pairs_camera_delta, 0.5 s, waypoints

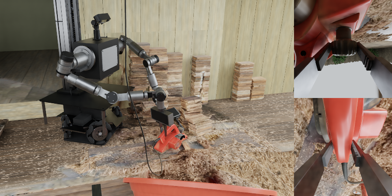R 110 232 1773, 12 89 44, 67 26 -70, 29. L 232 218 1894, 56 67 -48, 78 -24 58, 44. Camera 951, 0 -94 -34

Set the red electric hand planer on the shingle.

R: position x=+2 y=+0 z=+0 rotation rx=+0.3 ry=+0.4 rz=-0.3 grip=+30 | L: position x=+1 y=+3 z=+3 rotation rx=-0.7 ry=-0.9 rz=+0.4 grip=+15
